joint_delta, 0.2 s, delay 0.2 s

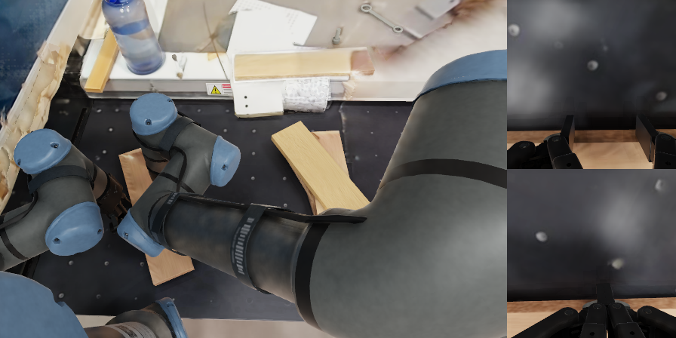R joints -28 -121 -98 -48 95 126, 395 217 29, -5 10 -99, -90 -43 1, 0. L joints -60 -83 -145 -43 85 -86, 346 318 29, 4 -9 -100, 90 43 0, 57. Camera 73 1 752, 49 3 -87, 4 -100 -2

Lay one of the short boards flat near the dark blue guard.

R503490496520504500499 L499476490532495501501
